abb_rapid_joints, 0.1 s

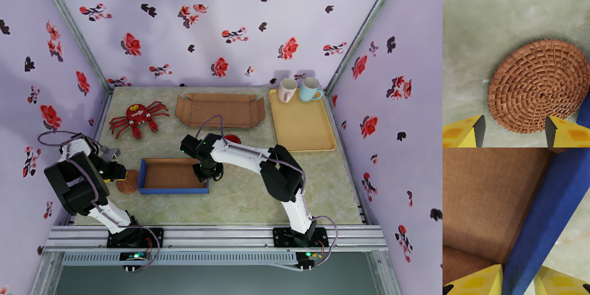R joints 57 119 95 -63 -2 35, 216 44 59, 0 6 -100, 37 -93 -6, 23. L joints 33 95 58 -61 12 33, 221 406 41, 0 -25 -97, 1 -97 25, 47. Camera -174 2 949, 51 -1 -86, -1 -100 1
T_ROB_R: MoveAbsJ [57.2,119.2,95.0,-62.9,-1.8,35.5], vmax, fine, tool0;
T_ROB_R: g_MoveTo 23.3;
T_ROB_L: MoveAbsJ [33.0,94.8,57.9,-60.9,12.3,32.9], vmax, fine, tool0;
T_ROB_L: g_MoveTo 46.7;

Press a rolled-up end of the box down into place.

T_ROB_R: MoveAbsJ [57.4,114.6,92.4,-56.4,-1.8,21.7], vmax, fine, tool0;
T_ROB_R: g_MoveTo 17.6;
T_ROB_L: MoveAbsJ [32.5,95.7,58.1,-60.6,12.2,32.9], vmax, fine, tool0;
T_ROB_L: g_MoveTo 47.4;
